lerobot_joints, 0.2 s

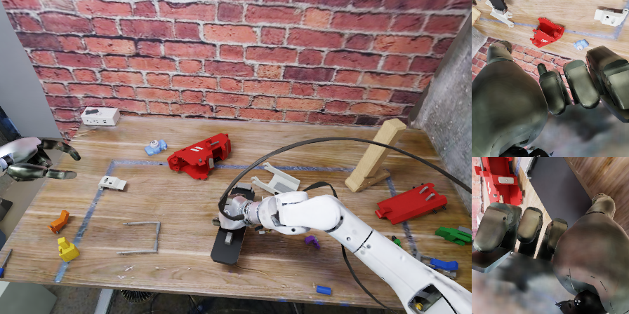R joints -20 -41 -51 -109 -81 43 26, 516 4 85, 48 -10 -87, -18 -98 1, 74, tips -9 -120 249, -8 -210 250, 12 -136 156, 36 -137 150, 50 -146 133. L joints 106 66 -56 -112 -29 9 -34, 478 390 332, 13 -74 -66, 92 33 -19, 51, tips -45 142 231, -45 205 228, -16 150 130, 6 152 125, 21 163 111. Camera 35 -25 880, 68 4 -74, 7 -100 0
{"right_j1.pos": -19.8, "right_j2.pos": -40.7, "right_j3.pos": -50.7, "right_j4.pos": -109.2, "right_j5.pos": -80.9, "right_j6.pos": 42.7, "right_j7.pos": 25.5, "right_grip.pos": 77, "right_thumb_x.pos": -8.8, "right_thumb_y.pos": -120.2, "right_thumb_z.pos": 248.8, "right_index_x.pos": -8.2, "right_index_y.pos": -209.7, "right_index_z.pos": 250.1, "right_middle_x.pos": 12.1, "right_middle_y.pos": -136.3, "right_middle_z.pos": 155.9, "right_ring_x.pos": 36.1, "right_ring_y.pos": -137.3, "right_ring_z.pos": 149.7, "right_little_x.pos": 49.9, "right_little_y.pos": -145.9, "right_little_z.pos": 132.7, "left_j1.pos": 105.8, "left_j2.pos": 65.9, "left_j3.pos": -55.9, "left_j4.pos": -111.6, "left_j5.pos": -28.6, "left_j6.pos": 8.9, "left_j7.pos": -33.6, "left_grip.pos": 53, "left_thumb_x.pos": -45.0, "left_thumb_y.pos": 141.6, "left_thumb_z.pos": 230.7, "left_index_x.pos": -44.7, "left_index_y.pos": 204.6, "left_index_z.pos": 227.9, "left_middle_x.pos": -16.0, "left_middle_y.pos": 149.9, "left_middle_z.pos": 130.4, "left_ring_x.pos": 5.8, "left_ring_y.pos": 151.7, "left_ring_z.pos": 124.7, "left_little_x.pos": 20.9, "left_little_y.pos": 163.2, "left_little_z.pos": 111.0}

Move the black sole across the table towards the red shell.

{"right_j1.pos": -12.6, "right_j2.pos": -35.4, "right_j3.pos": -51.6, "right_j4.pos": -100.2, "right_j5.pos": -81.7, "right_j6.pos": 45.6, "right_j7.pos": 21.6, "right_grip.pos": 31, "right_thumb_x.pos": -8.8, "right_thumb_y.pos": -120.2, "right_thumb_z.pos": 248.8, "right_index_x.pos": -8.2, "right_index_y.pos": -209.7, "right_index_z.pos": 250.1, "right_middle_x.pos": 12.1, "right_middle_y.pos": -136.2, "right_middle_z.pos": 155.9, "right_ring_x.pos": 36.1, "right_ring_y.pos": -137.3, "right_ring_z.pos": 149.7, "right_little_x.pos": 49.9, "right_little_y.pos": -145.9, "right_little_z.pos": 132.7, "left_j1.pos": 105.8, "left_j2.pos": 65.9, "left_j3.pos": -55.9, "left_j4.pos": -111.6, "left_j5.pos": -28.6, "left_j6.pos": 8.9, "left_j7.pos": -33.6, "left_grip.pos": 52, "left_thumb_x.pos": -45.0, "left_thumb_y.pos": 141.5, "left_thumb_z.pos": 230.7, "left_index_x.pos": -44.7, "left_index_y.pos": 204.8, "left_index_z.pos": 227.9, "left_middle_x.pos": -16.0, "left_middle_y.pos": 149.9, "left_middle_z.pos": 130.4, "left_ring_x.pos": 5.8, "left_ring_y.pos": 151.7, "left_ring_z.pos": 124.7, "left_little_x.pos": 20.9, "left_little_y.pos": 163.2, "left_little_z.pos": 111.0}
